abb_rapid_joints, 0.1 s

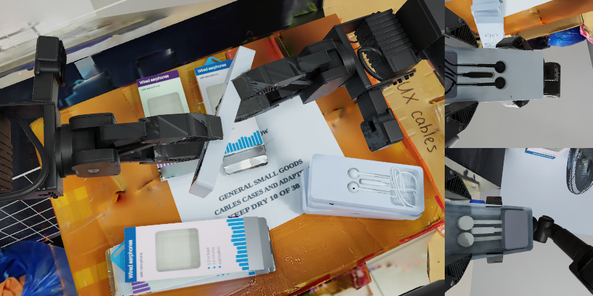R joints -41 -35 26 -77 48 -84 -7, 381 -16 250, -15 98 12, -14 -14 98, 72. L joints -62 60 -62 -105 156 60 6, 343 14 248, -11 -98 -19, -15 -17 97, 72. Camera 164 54 698, 34 -10 -94, -28 -96 0
T_ROB_R: MoveAbsJ [-40.8,-35.0,26.1,-77.0,48.2,-83.6,-7.5], vmax, fine, tool0;
T_ROB_R: g_MoveTo 72.1;
T_ROB_L: MoveAbsJ [-62.0,60.1,-61.5,-104.8,156.2,59.8,5.9], vmax, fine, tool0;
T_ROB_L: g_MoveTo 71.8;

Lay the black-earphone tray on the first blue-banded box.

T_ROB_R: MoveAbsJ [-40.9,-34.9,26.3,-77.0,48.1,-83.4,-7.5], vmax, fine, tool0;
T_ROB_R: g_MoveTo 84.3;
T_ROB_L: MoveAbsJ [-62.0,60.0,-61.6,-105.1,156.2,59.8,6.1], vmax, fine, tool0;
T_ROB_L: g_MoveTo 31.1;
